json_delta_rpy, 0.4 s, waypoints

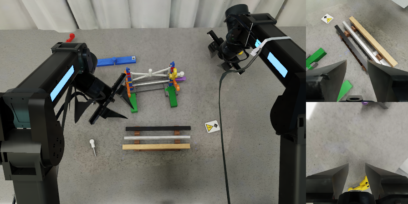R 552 -229 104, 24 9 -97, 83 51 25, 31. L 370 91 146, -36 -64 -68, -77 62 -17, 32. Camera 148 36 761, 37 -4 -93, -9 -100 0

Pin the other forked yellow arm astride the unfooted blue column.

{"right": {"position": {"x": 32.8, "y": -59.7, "z": -10.3}, "rotation": {"roll": -14.6, "pitch": -9.0, "yaw": 25.2}, "grip": 0.38}, "left": {"position": {"x": -36.0, "y": 72.6, "z": -33.5}, "rotation": {"roll": 12.7, "pitch": -8.0, "yaw": -23.9}}}
